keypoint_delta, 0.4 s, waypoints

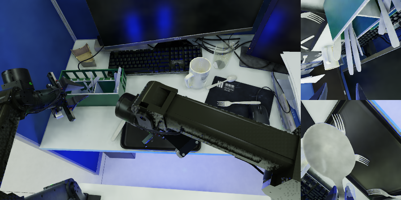R 15 545 228, 23 91 33, -74 39 -55, 8. L -271 523 341, 58 61 55, -48 -29 83, 31. Camera 723, -8 87 49, 100 9 0

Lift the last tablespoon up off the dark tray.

R466500485492456566507458579 L528487499536488483507509471
